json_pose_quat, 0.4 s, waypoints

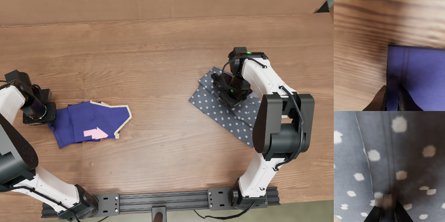R 333 -270 33, -18 -4 -98, 53 -84 -6, 12. L 306 418 21, -5 9 -99, 13 -99 -10, 12. Camera 68 -11 828, 30 -2 -95, -5 -100 0
{"right": {"position": [0.333, -0.270, 0.033], "rotation": [0.006, -0.956, -0.279, 0.090], "gripper": 0.012}, "left": {"position": [0.306, 0.418, 0.021], "rotation": [0.049, -0.996, -0.066, 0.022], "gripper": 0.012}}

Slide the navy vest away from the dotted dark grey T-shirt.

{"right": {"position": [0.295, -0.219, 0.030], "rotation": [0.126, -0.987, -0.045, 0.095], "gripper": 0.000}, "left": {"position": [0.314, 0.425, 0.027], "rotation": [0.061, -0.997, -0.052, 0.012], "gripper": 0.000}}
